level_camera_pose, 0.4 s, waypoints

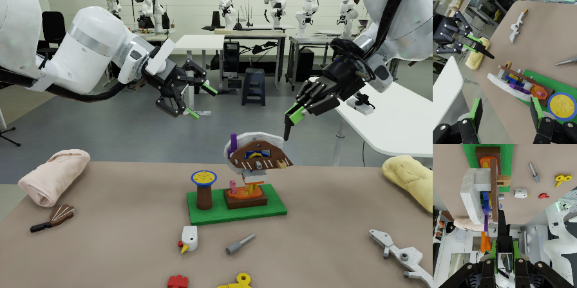R 185 262 665, -72 68 -14, 20 1 -98, 22. L -25 246 696, 83 53 -20, -53 63 -57, 70. Camera 541, 0 45 89, 100 0 0
R546565416428568486520501402022 L494562424583553480447563443070

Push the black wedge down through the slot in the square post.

R546577416429569486519501402000 L494562424583552480447562443070
